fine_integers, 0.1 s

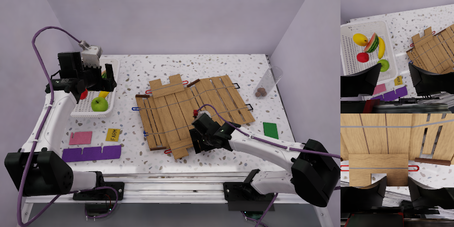R 182 -131 43, 38 13 -91, 31 -95 0, 62. L 389 285 226, 78 -19 -60, -20 -98 6, 87. Camera -118 14 850, 50 0 -87, 0 -100 0
18238,-13084,4280,-29714,-4764,-6289,6250,38868,28542,22592,26810,-2344,13294,8720

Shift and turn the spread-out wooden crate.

20150,-14252,5276,-28106,-8374,-6595,4535,38877,28537,22612,26803,-2345,13303,8720
